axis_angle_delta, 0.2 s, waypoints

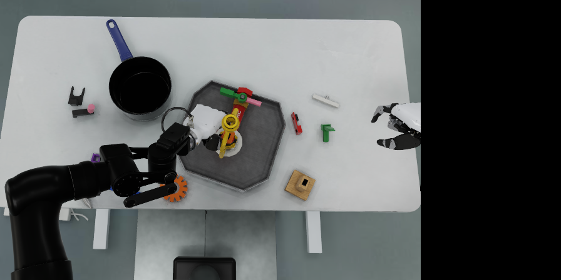R 421 -393 150, -12 69 -71, 98 18 0, 42, tips -53 106 197, -55 183 186, -64 128 153, -84 130 144, -104 131 134. L 427 -41 63, -19 -63 -76, 96 -29 0, 32, tips 39 124 192, 44 183 194, 56 131 159, 76 135 150, 96 137 141. Camera 181 -6 993, 24 0 -97, 2 -100 0

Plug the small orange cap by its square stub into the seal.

right position: 0.0 -0.1 0.1; gripper: 4.6; thumb: 0.0 0.1 0.0; index: 0.0 -0.1 0.0
left position: 0.0 0.1 -0.5; rotation: 0.82 -0.41 0.40 0.3; gripper: 0.0; index: 0.0 0.0 0.0
